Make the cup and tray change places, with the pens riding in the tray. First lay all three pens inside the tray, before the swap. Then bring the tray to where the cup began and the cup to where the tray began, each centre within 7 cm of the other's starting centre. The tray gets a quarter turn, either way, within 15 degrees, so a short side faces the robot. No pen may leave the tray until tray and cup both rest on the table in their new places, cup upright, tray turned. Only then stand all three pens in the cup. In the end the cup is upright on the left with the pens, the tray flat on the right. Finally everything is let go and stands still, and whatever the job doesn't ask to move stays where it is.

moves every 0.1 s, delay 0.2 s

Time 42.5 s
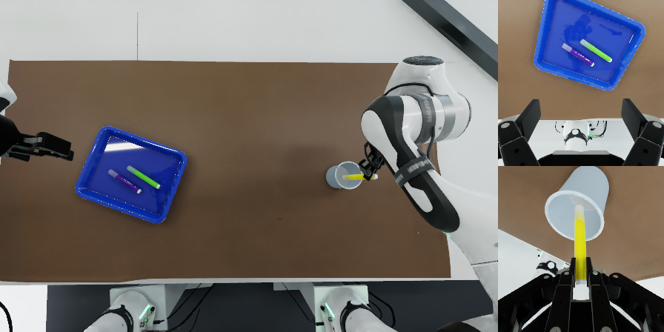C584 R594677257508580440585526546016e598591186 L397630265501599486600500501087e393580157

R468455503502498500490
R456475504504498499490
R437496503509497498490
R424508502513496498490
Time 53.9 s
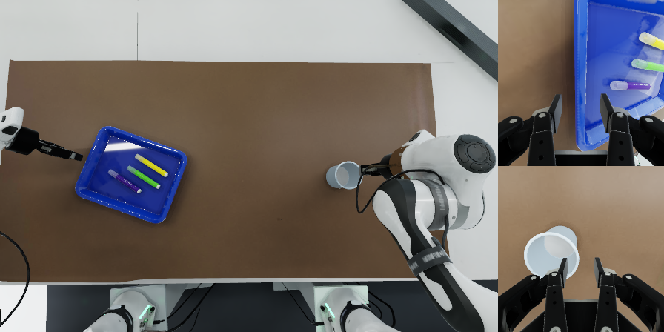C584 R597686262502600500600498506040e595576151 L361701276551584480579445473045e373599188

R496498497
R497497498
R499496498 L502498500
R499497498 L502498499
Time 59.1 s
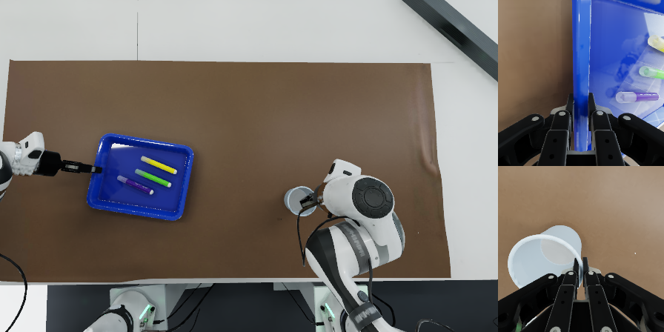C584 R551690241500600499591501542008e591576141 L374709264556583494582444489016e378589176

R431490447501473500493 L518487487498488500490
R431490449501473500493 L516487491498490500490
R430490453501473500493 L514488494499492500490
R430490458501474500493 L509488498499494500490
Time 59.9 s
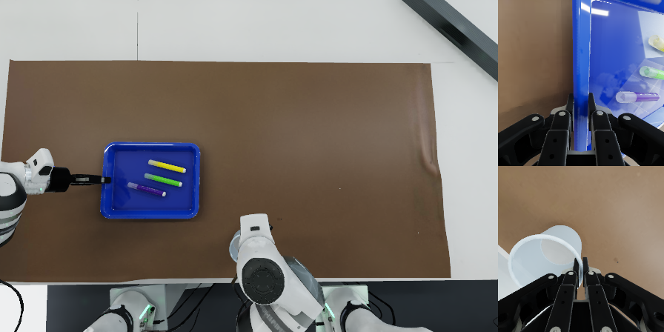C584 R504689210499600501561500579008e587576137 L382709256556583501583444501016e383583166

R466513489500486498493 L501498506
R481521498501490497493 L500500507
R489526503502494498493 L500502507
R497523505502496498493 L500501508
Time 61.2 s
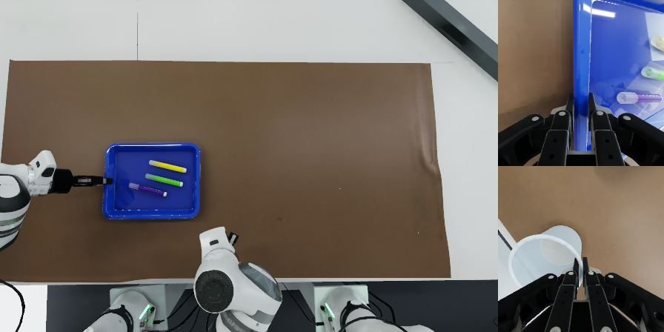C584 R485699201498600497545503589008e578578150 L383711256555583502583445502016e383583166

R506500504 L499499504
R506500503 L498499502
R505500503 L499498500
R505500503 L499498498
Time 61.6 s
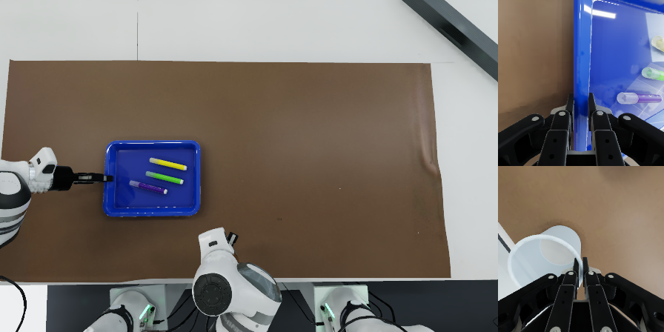C584 R485699202499600499544501590008e577578150 L383711258555583502583445503016e383584167

R505500502 L500498498
R505500502 L500498498
R505500502 L500498498
R505500502 L500498498
R505500502 L499499498
R505500502 L499499498
R505500502 L499499498
R505500502 L499499498
R505500502
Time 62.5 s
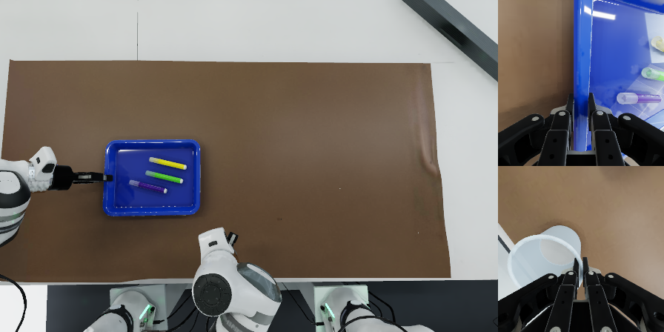C584 R485699202499600499544501590008e577578150 L383711258555583502583444504016e383584168

R505500502
R505500502
R505500502
R505500502500500499535 L500499499501501500528
R505500502500500499535 L500499499501501500528
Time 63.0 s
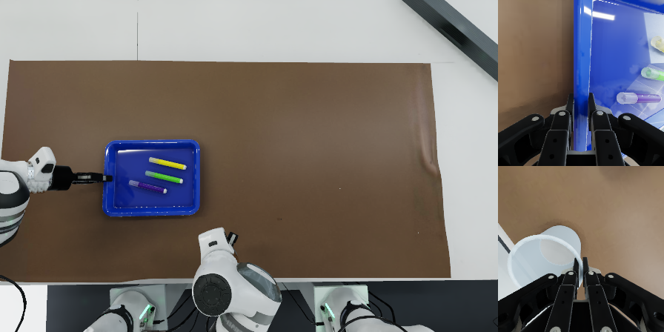C584 R485699202499600500544501590008e578578150 L383711258556583502583444504016e383584167

R505500502500500499535 L500499499501500500528
R503499500500500500523 L500500499501500500517
R501498498500500500511
R500498498
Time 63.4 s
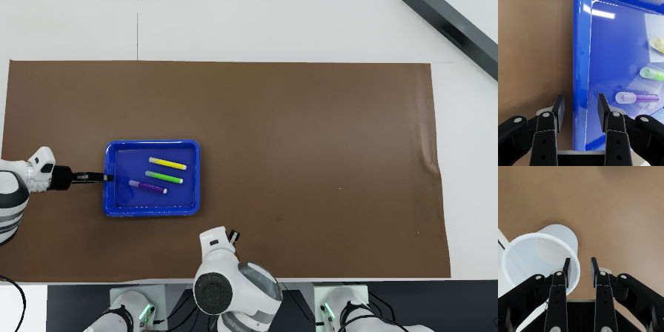C584 R486699203500600500544500590036e578578150 L382710258556583502583444504042e383584167

R500498498
R500498498
R500498498
R500498498
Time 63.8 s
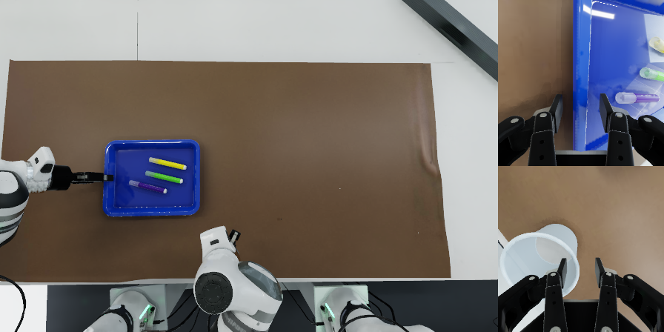C584 R487700203500600500544500590042e578578150 L382710258556583502583444504044e383584167

R500498498
R500498498
R500486498 L498488499
R500475499 L496477500
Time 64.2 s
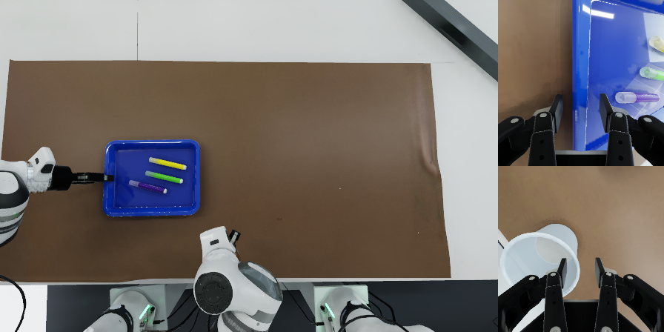C584 R487700203500600500544500590042e578578150 L383711258556583502582444504044e383584167

R499456500 L492457499
R496441500500502501500 L489441496
R488444501501510502500 L485433482
R481454502502517503500 L481431469496500502500
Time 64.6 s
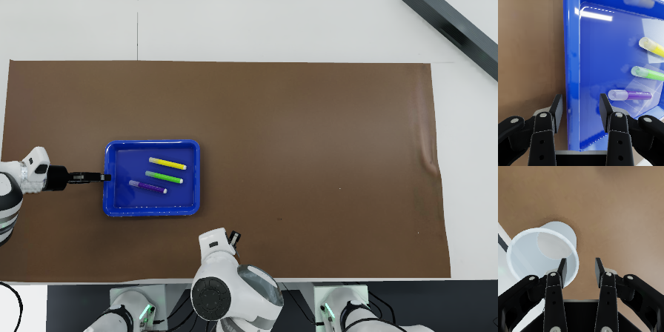C584 R487694203502600501545498589042e579578147 L382704258557582504582443502044e383582163

R473476504504528503500 L481442458496500502500
R466494506505534503500 L482453451496499503500
R463507510507538503500 L485467452496499503500
R458515514507540504500 L489476455495499503500
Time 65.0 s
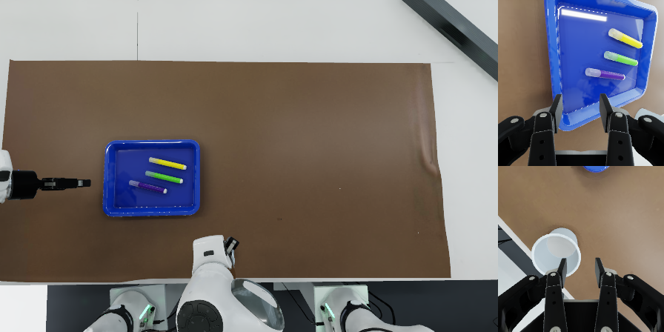C584 R483680203500600506561495579042e581577143 L378685252558581505581442500044e386579151

R453519516507540506500 L492484465495499503500
R450520517507540507500 L493489473495499503500
R449520517507540509500 L494495482495499503500
R449519516507540510500 L494499487495499503500
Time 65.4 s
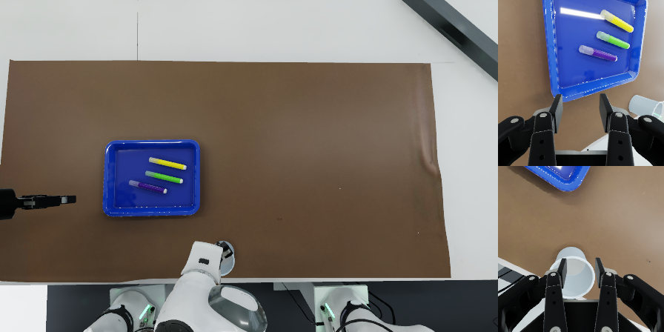C584 R475681206502599516587490548042e577578148 L376676241558581505581441500044e389577139

R449519516507540511500 L494501491494499503500
R450518517507540512500 L494501493494499504500
R451519518507539513500 L494501493494499504500
R452519518508539513500 L494501494495499504500
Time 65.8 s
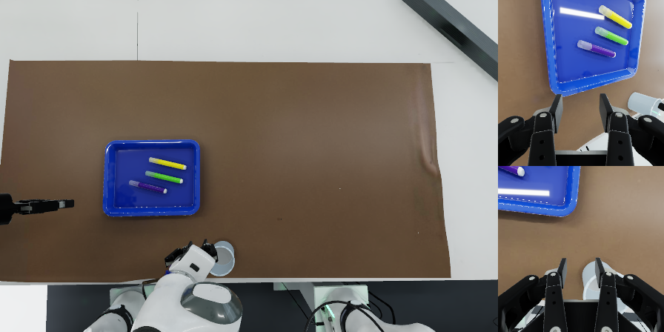C584 R464685209502597525600496507042e570582156 L375675239559581506581441500044e389577136

R452520518508539514500 L496499496496499503500
R452520517508539515500 L498498498498499502500
R452520517508538516500 L499497500
R453520518508538516500 L500497501
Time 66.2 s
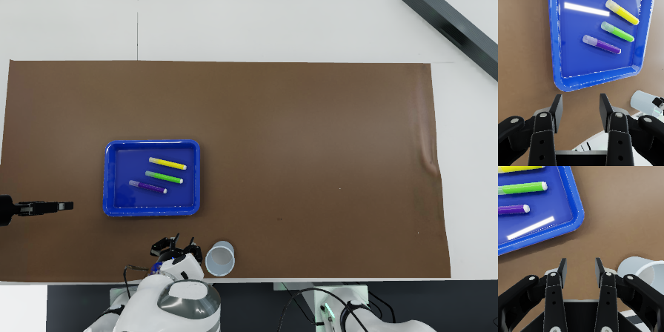C584 R453689212501594533594510467042e562587162 L374676237556583503582444503044e390577136

R454520519508537516500 L500498502
R455520519508536517500 L501500502
R460519517508531515500
R465518516507527513500 L501501501
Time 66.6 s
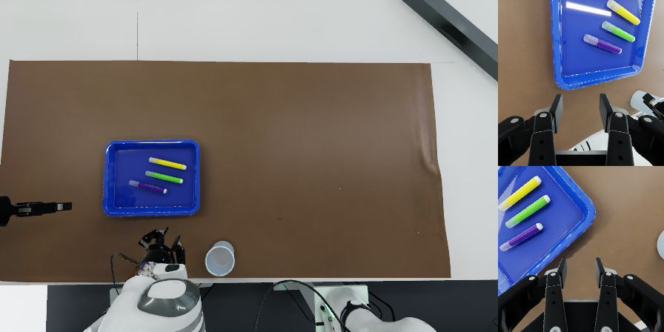C584 R442692215500591541571529436042e553593164 L374675237556583503583444504044e390577135

R470516514506523511500
R473514514505520510500
R477512513505517508500e471519483
R479512513505515507500e468517468
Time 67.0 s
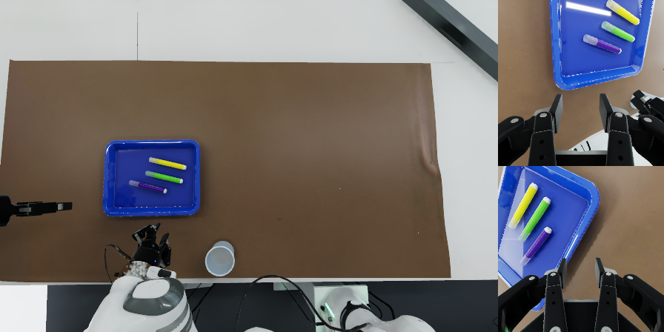C584 R434695217499589546546541422042e546598164 L374675237556583503583444503044e390577135

R480512510504514507500
R477510506504513508500
R477510504504512508500
R477512506504511508500
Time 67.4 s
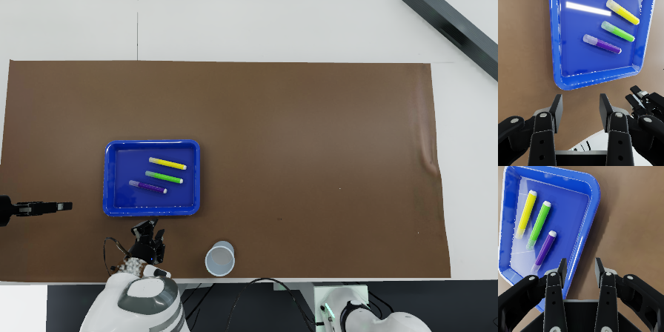C584 R431697220501587550531547417042e540601157 L374675237556583503583444503044e390577135

R477514508504511508500
R478514510505510508500e470533463
R480513510505509507500
R481511509506507506500
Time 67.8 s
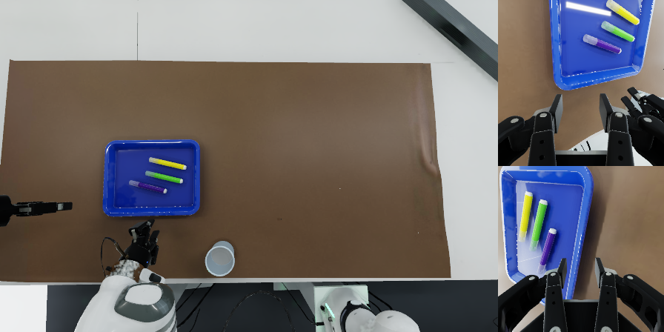C584 R427697220501586551517550415042e534604146 L374675237556583503583444503044e390577135

R482510507505505505500
R484509507504505505500
R485508507504505504500
R486508507504505504500
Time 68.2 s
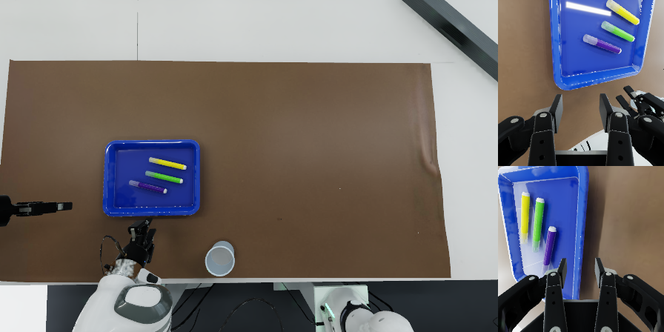C584 R424699221500585553508553415042e529610138 L374675237556583503583444503044e390577135

R488508506504503503500
R489508505503502502500
R491507504503501501500
R492506504
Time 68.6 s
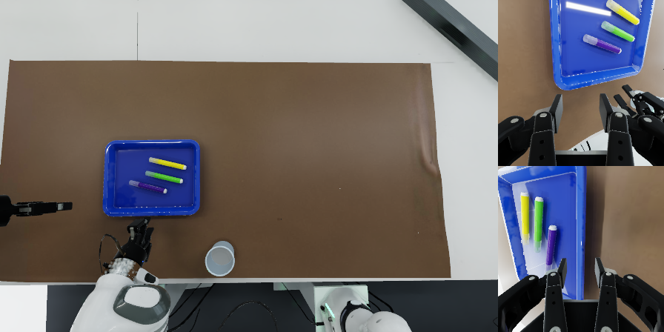C584 R423699222500584554502554416042e527613135 L374675237556583503583444503044e390577135

R493506504
R493507503
R494507503
R495506502
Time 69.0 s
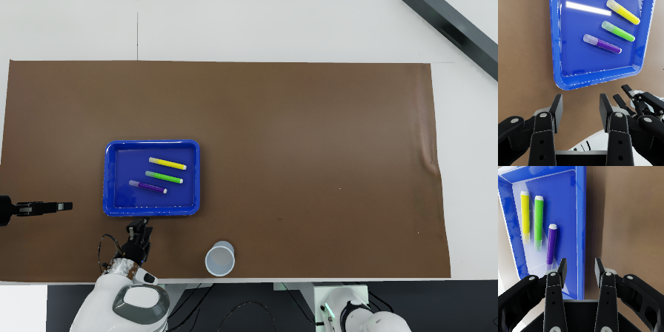C584 R422699222500584555501554416042e526614135 L374675237556583503583444503044e390577136

R496503502
R498500501
hold
R502497500
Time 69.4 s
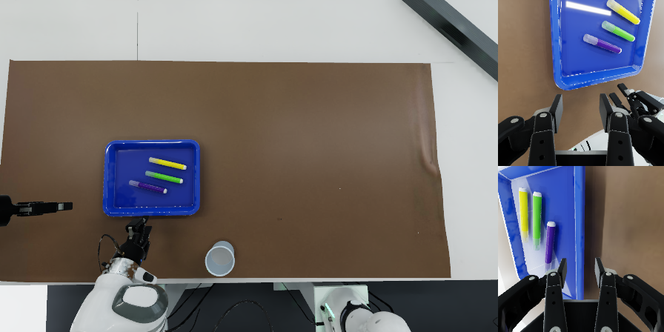C584 R420702222500583556502556417042e525617134 L374675237556583502583444503044e390577136

R502498500
R502499499
R502500498
R502500498
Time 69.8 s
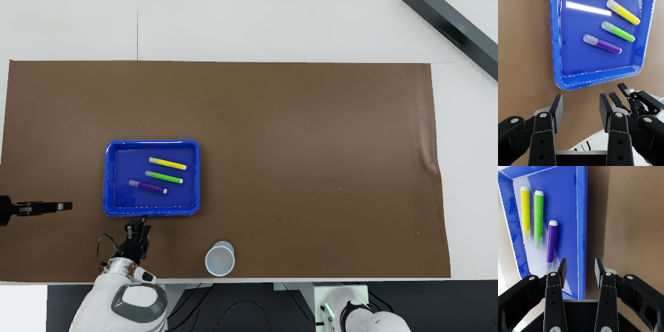C584 R420701223500582557501557418042e524617134 L374675237556583503583444503044e390577136

R502500498
R502500498
R502500498
R502500498
R502500498
R503501498
R503502498
R503502499
hold
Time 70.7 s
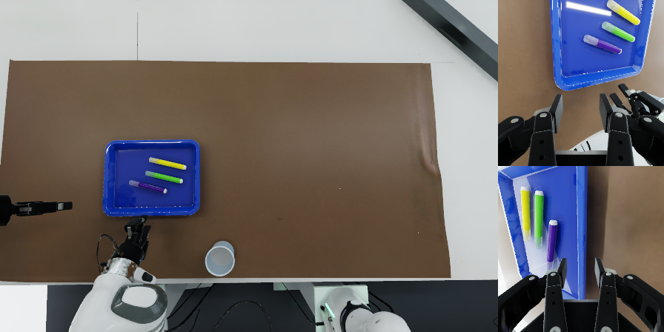C584 R420701223500583556501556417042e525617134 L374675237556583503583444503044e390577136

hold
hold
hold
hold
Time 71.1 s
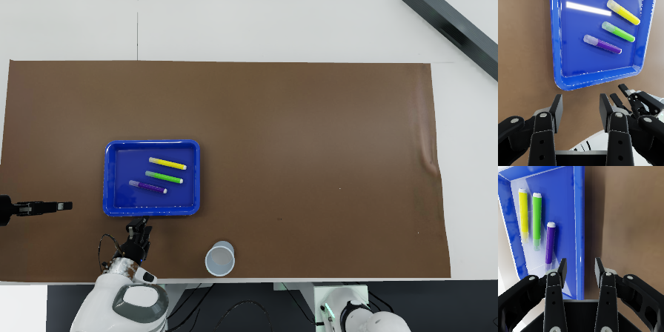C584 R421701222500583556501556417042e525617134 L374675237556583503583444503044e390577136

R499508507
R499516512
R498524518
R497529522e486528500
R496528522e484532496
R494524519503498499500
R492515514505498499500
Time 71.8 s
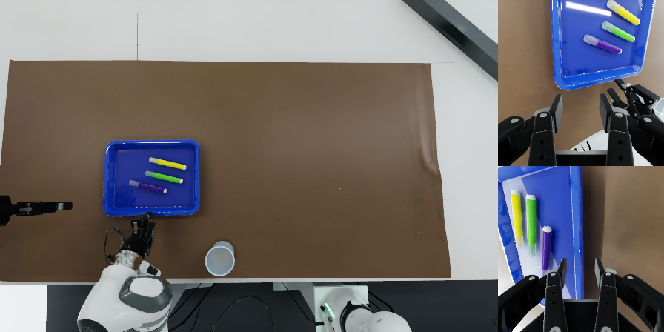C584 R422706225500585553500553415042e524618136 L374675237556583503583444503044e390577136

R490507507504498499500
R490501504504498499500
R490498503503498499500
R491498504503498499460
